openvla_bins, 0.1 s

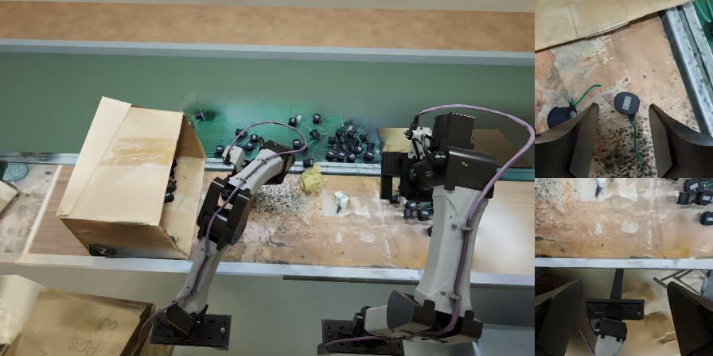R 310 38 727, 2 7 100, 100 6 -2, 87. L -106 20 1016, -81 4 59, 33 -80 51, 51. Camera 955, 0 -52 -86

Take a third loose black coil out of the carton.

128 128 128 128 128 128 255 128 128 128 128 128 128 151
